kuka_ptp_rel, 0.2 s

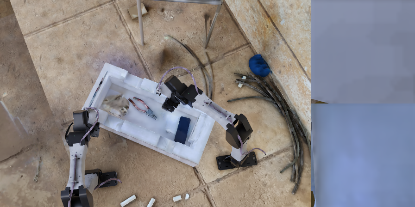R joints 39 109 94 -51 -4 -17, 341 -56 149, 25 31 -92, 83 -55 4, 81. L joints -2 66 49 -49 6 14, 261 329 138, 41 -10 -91, -29 -96 -2, 3. Camera -56 59 1511, 27 -3 -96, -14 -99 -1

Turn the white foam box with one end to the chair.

R: PTP_REL {A1 -0.10, A2 -1.52, A3 -1.96, A4 0.69, A5 1.46, A6 3.70}
R: GRIP(80.0)
L: PTP_REL {A1 0.05, A2 5.71, A3 3.26, A4 2.83, A5 1.43, A6 2.50}
L: GRIP(2.9)
